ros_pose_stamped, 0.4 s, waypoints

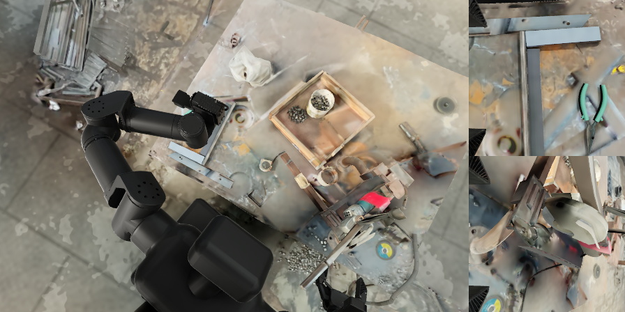R 272 -335 231, 80 20 -56, 24 -97 1, 108. L 336 318 183, -1 0 -100, 98 22 -1, 108. Camera 133 33 1273, 17 14 -98, 66 -75 0
right_pose: {position: {x: 0.2718, y: -0.3347, z: 0.2309}, orientation: {x: -0.877, y: -0.110, z: -0.464, w: 0.055}}
right_gripper: {position: 0.1080}
left_pose: {position: {x: 0.3365, y: 0.3179, z: 0.1832}, orientation: {x: -0.624, y: -0.782, z: 0.006, w: 0.004}}
left_gripper: {position: 0.1080}

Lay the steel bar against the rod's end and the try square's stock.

left_pose: {position: {x: 0.3594, y: 0.3295, z: 0.2058}, orientation: {x: -0.621, y: -0.784, z: -0.003, w: 0.003}}
